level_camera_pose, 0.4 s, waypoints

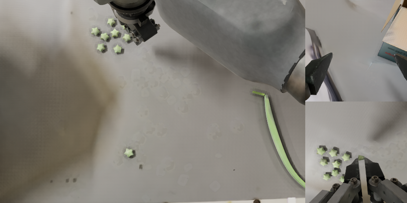R -91 815 292, -6 100 -4, 59 1 -81, 10. L -774 602 163, 41 59 70, 87 -1 -50, 88. Camera 857, -8 97 22, 100 8 0
R477704323494600496559501419010 L307651291541559570587499450088

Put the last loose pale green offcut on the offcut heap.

R500705328498600498573500432006
